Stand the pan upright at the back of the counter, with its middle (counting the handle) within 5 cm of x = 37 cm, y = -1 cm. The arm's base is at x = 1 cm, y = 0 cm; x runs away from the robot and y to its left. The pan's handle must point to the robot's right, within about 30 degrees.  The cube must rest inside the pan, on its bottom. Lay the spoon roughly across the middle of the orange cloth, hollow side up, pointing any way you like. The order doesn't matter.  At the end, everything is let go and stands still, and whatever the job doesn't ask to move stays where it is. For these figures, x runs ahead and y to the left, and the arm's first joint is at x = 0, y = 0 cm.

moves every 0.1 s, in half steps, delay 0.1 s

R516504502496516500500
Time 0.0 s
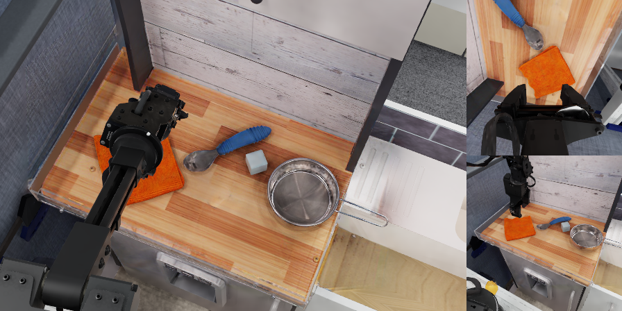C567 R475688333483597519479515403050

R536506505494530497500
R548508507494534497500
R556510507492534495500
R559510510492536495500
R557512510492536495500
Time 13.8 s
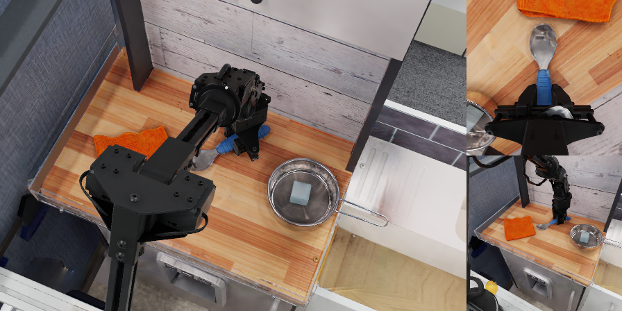C567 R504711346501600500454500589021

R499504494498500500480
R499488494
R498470496
R500454498
R500442500
R502458504
R501480506
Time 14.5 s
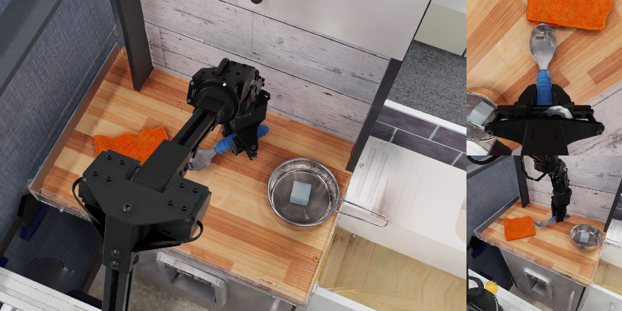C567 R503706344500600497454503589021

R501490506
R503490506
R502490504
R502490504
R502492502
R500496502
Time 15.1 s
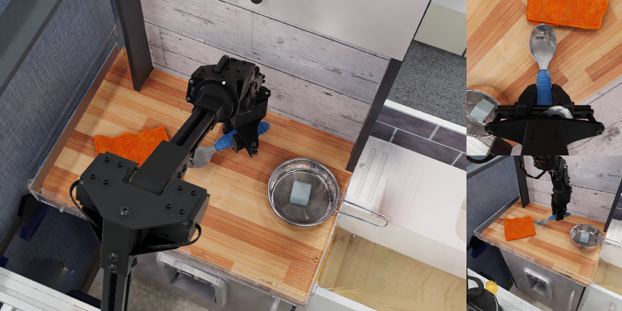C567 R503704344501600498454502589021

R502496502
hold
hold
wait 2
R482496494500516500490
R465490491500530500490
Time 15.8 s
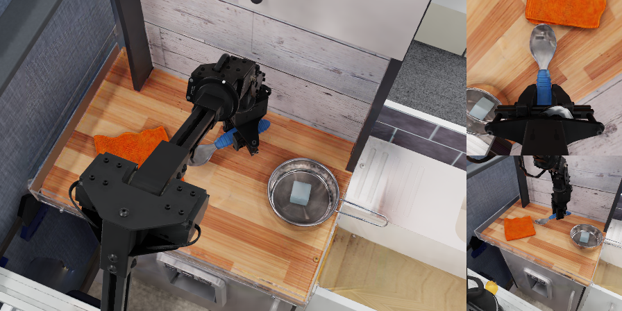C567 R503703345501600499457501590021

R445492487500530500490
R430500479498530502490
R447502483498518502490
R447504485500516500490
R437506482500526500490
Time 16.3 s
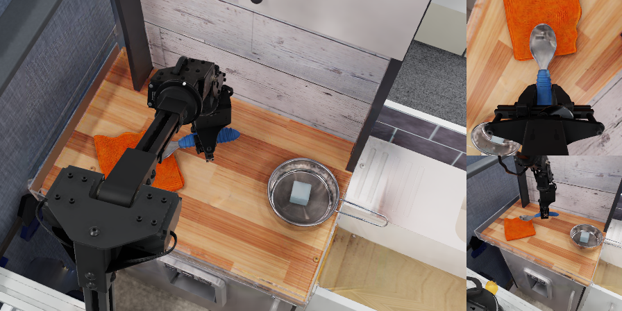C567 R491701342500600497481502598021

R449506483500516500490
R447508485500516500490
R445512483500524500490
R453512483500518500490
R461518488500516500490
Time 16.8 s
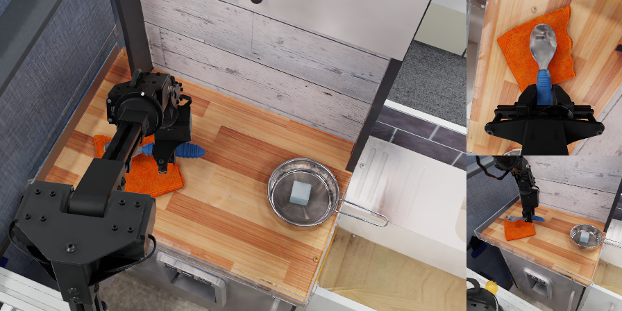C567 R476703338500600497504503600021

R471522491500518500490
R477524490498514500490
R481522490498512500490
R489516491498508500490
R495518491498504500490
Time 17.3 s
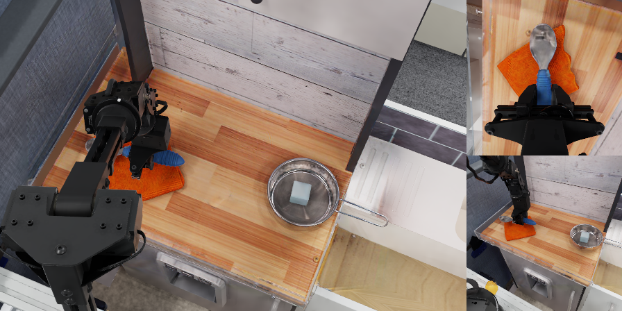C567 R472704338500600499517501599021

R497522494498506500490
R499526494498506500490
R499526492498506500490
R499526492496506500490
R499520492
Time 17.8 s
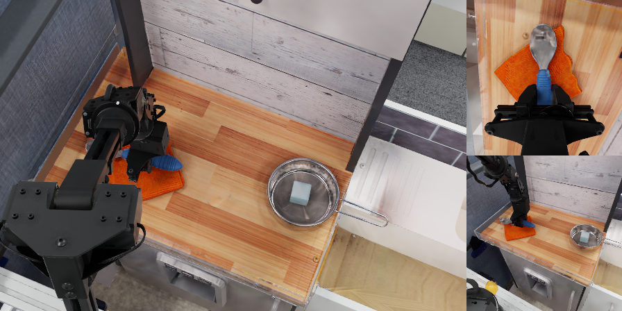C567 R471708338500600499522501598021

R499514494498502502520
R499510494500502500520
R499510494498500500516
R499510492
R499508494
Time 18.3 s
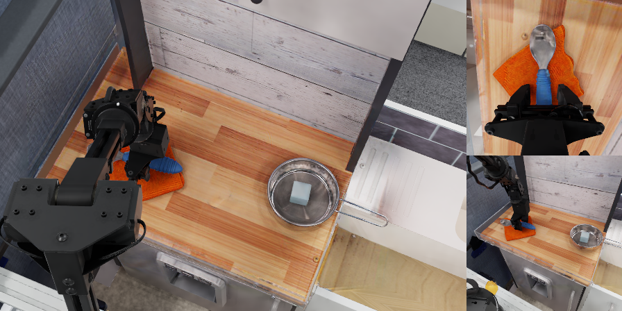C567 R471709338500600499522500597040

R499506494
R498506496
hold
hold
hold
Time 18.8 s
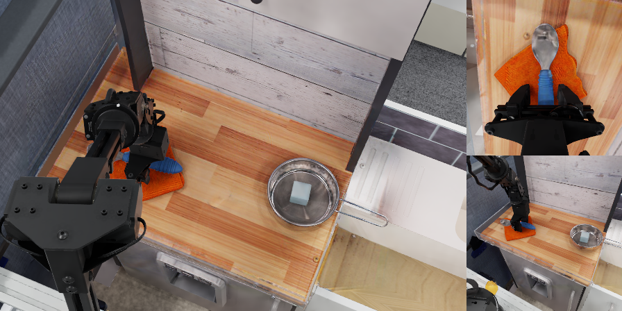C567 R471710337500600498522502597040

hold
R502478500
R502458500
R527444489
R552430481
R565446476
R577472471502508500500
R571484469500508502500
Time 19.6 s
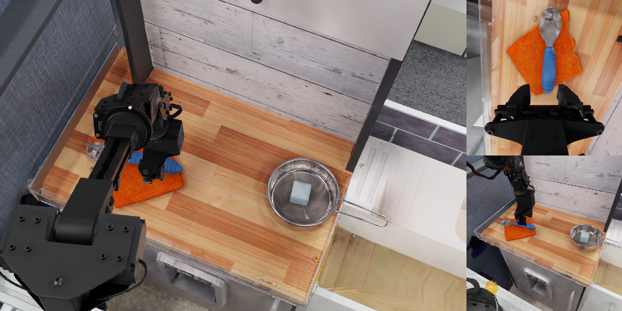C567 R479699333501600499519501598040

R569488468
R572492467
R570494466
R570496466500506500500
R572496467
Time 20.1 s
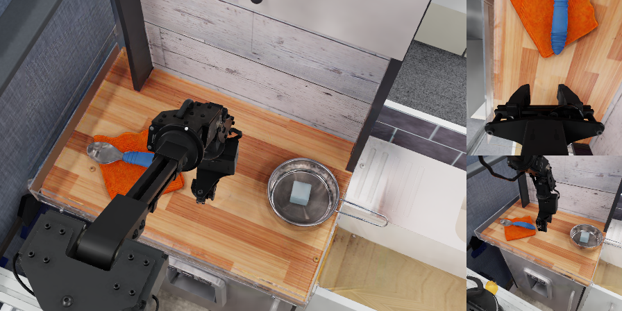C567 R497698325501600498519502598040

R569496468
R571496469502506500500
R569496470
R561496474502506500500
R552496481502506500500
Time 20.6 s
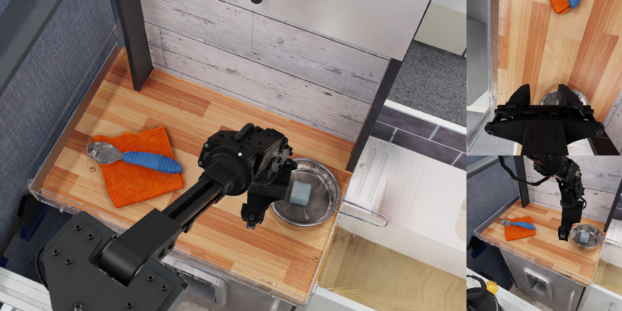C567 R511698318501600497519502598040

R544500486502506500500
R535500489
R529498491
R523498494
R518500496
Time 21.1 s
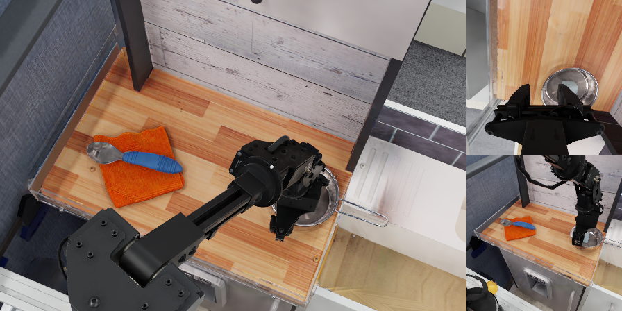C567 R519699315501600497520502598040

R516502498
R518504496
R518504496
R518504498
R514500501
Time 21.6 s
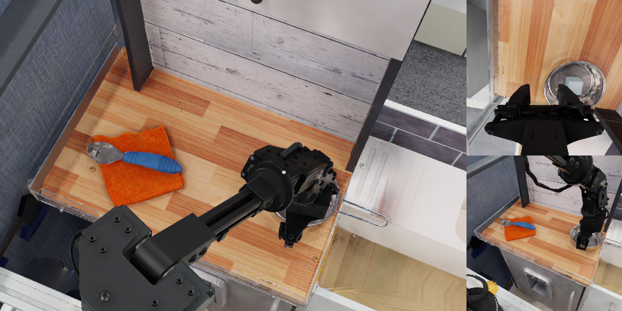C567 R522700313500600496520504598040

R510496503
R510494503
R508496503
R508496503
R508496505
R506496503
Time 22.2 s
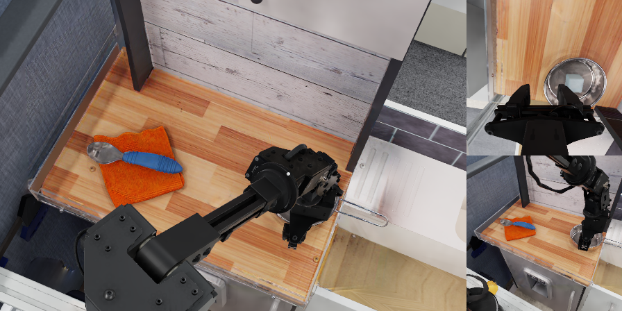C567 R523700313500600497521503598040

hold
hold
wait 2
R498514500
R498528498
R497540494
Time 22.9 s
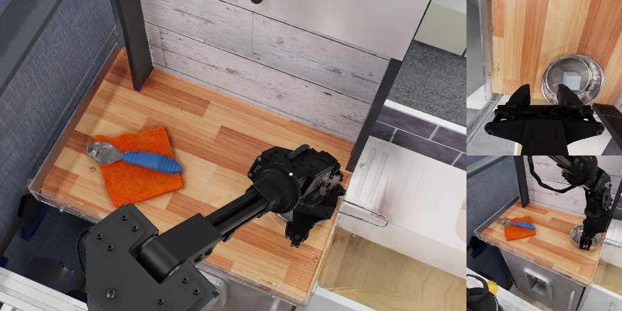C567 R524701314502600499521501598040

R495544493
R493538491
R493528491
R493516491498500504460
R495508493498500502460
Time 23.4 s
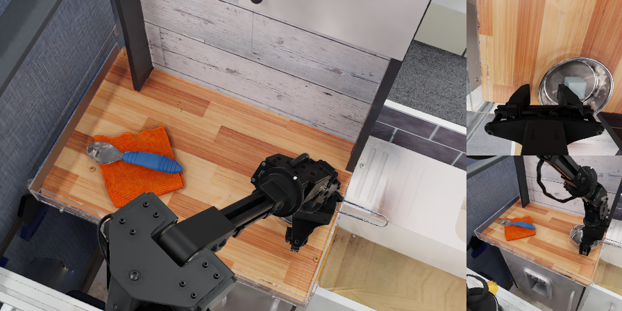C567 R524708314502600500521500598033

R495506493498500502475
R495504493498500502494
R494504495498500502494
R494504495498500502494
R497488494
